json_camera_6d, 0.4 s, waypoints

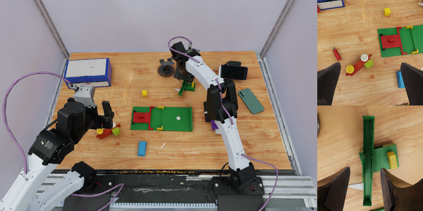R 133 -134 1131, 21 5 98, 92 33 -21, 46. L -217 25 813, 20 -50 84, 98 10 -17, 90. Camera 958, -2 -52 -85
{"right": {"position": [0.133, -0.134, 1.131], "rotation": [0.329, -0.944, -0.018, 0.921, 0.325, -0.214], "gripper": 0.046}, "left": {"position": [-0.217, 0.025, 0.813], "rotation": [-0.004, -0.859, -0.512, 0.980, 0.098, -0.173], "gripper": 0.090}}

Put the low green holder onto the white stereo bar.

{"right": {"position": [0.138, -0.127, 1.140], "rotation": [0.341, -0.940, -0.008, 0.916, 0.334, -0.221], "gripper": 0.047}, "left": {"position": [-0.216, 0.024, 0.813], "rotation": [-0.004, -0.859, -0.512, 0.980, 0.099, -0.173], "gripper": 0.090}}
